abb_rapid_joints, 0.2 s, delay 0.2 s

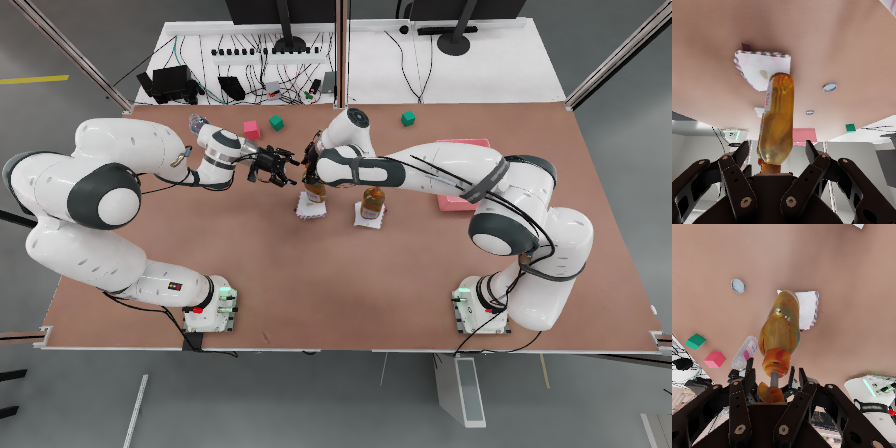R joints 58 30 -3 -94 32 149 116, 425 150 236, 5 53 -85, -99 -8 -11, 72. L joints -11 9 -11 -134 -76 127 -49, 443 179 194, -8 -82 -57, 100 -8 -3, 88. Camera -96 14 1051, 36 1 -93, 0 -100 -1
T_ROB_R: MoveAbsJ [57.7,30.1,-2.8,-93.8,32.1,149.2,116.3], vmax, fine, tool0;
T_ROB_R: g_MoveTo 71.6;
T_ROB_L: MoveAbsJ [-10.9,8.6,-10.8,-134.3,-76.2,126.6,-49.0], vmax, fine, tool0;
T_ROB_L: g_MoveTo 88.5;

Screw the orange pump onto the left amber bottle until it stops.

T_ROB_R: MoveAbsJ [57.8,24.9,-4.4,-95.8,30.5,145.0,117.0], vmax, fine, tool0;
T_ROB_R: g_MoveTo 74.2;
T_ROB_L: MoveAbsJ [-10.7,15.3,-11.7,-135.0,-85.7,126.8,-36.2], vmax, fine, tool0;
T_ROB_L: g_MoveTo 88.7;
